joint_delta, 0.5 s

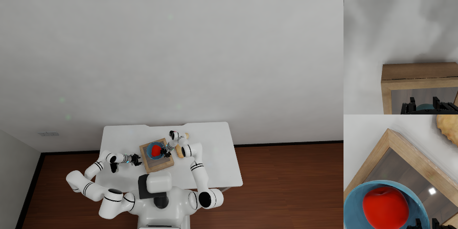R joints 98 104 -39 38 18 47 33, 373 -3 137, -6 31 -95, -48 -84 -24, 23. L joints -26 -70 129 96 -82 -48 -139, 325 180 168, 20 -43 -88, 94 33 6, 36. Camera -99 -24 1523, 52 -3 -85, -2 -100 2

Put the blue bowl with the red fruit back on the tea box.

R523457507548499504490501 L500500500500500500500501
